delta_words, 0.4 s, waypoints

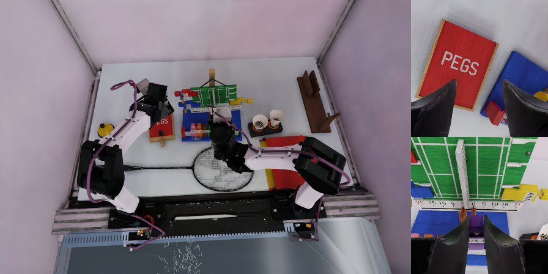R 41 785 512, -3 6 100, 100 -7 3, 16. L -196 856 571, -16 72 67, 85 -24 46, 55. Camera 978, -1 88 47, 100 2 0

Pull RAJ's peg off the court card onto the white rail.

R left 6 down 42 away 11 tipaway 1 cw 1 tipleft 5 close 15 L left 87 down 27 away 52 tipnear 22 ccw 9 tipright 10 open 1
